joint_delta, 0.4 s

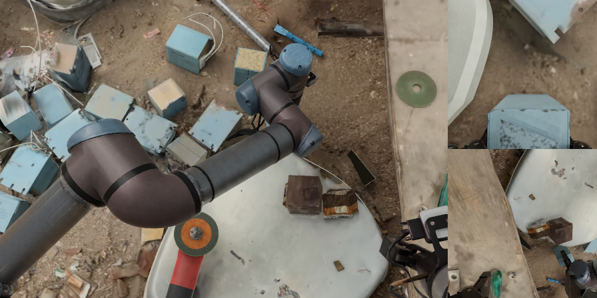R joints 46 -126 111 -94 -70 -40, 376 -361 414, 47 4 -88, -1 100 4, 87. L joints 54 -25 46 -111 -90 25, 767 -82 -55, 0 -1 -100, 87 49 0, 75. Camera 153 -95 1208, 35 11 -93, 29 -96 0

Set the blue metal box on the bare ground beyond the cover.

R500500500500500500501 L500503503494500500460
